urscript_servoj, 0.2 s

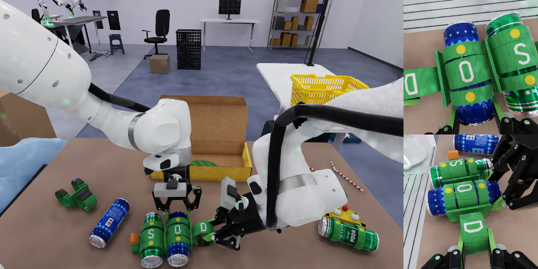R joints 50 -6 0 -156 122 152 -151, 266 -16 41, 10 78 -62, 99 -6 9, 34. L joints 9 13 -50 -130 -8 123 143, 310 73 29, -38 -3 -92, -7 100 -1, 53. Camera -113 2 595, 84 1 -54, 2 -100 1
servoj([0.8780, -0.0976, 0.0085, -2.7274, 2.1208, 2.6459, -2.6340]) # right
rq_move(155) # right
servoj([0.1577, 0.2327, -0.8661, -2.2761, -0.1416, 2.1469, 2.4961]) # left
rq_move(99) # left

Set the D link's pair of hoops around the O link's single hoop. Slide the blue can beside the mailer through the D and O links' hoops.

servoj([0.8751, -0.0931, 0.0057, -2.7226, 2.1180, 2.6446, -2.6338]) # right
rq_move(255) # right
servoj([0.1575, 0.2336, -0.8658, -2.2755, -0.1410, 2.1467, 2.4959]) # left
rq_move(60) # left
